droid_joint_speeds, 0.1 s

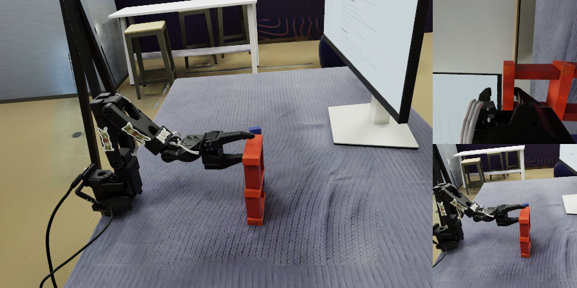R joints 0 -5 54 -50 4, 295 0 154, 100 0 1, 1 -2 -100, 32. Camera 385 -541 483, -23 84 -50, 97 20 -12

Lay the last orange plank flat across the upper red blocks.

[-0.01, -0.30, 0.49, -0.09, 0.00, 0.72]
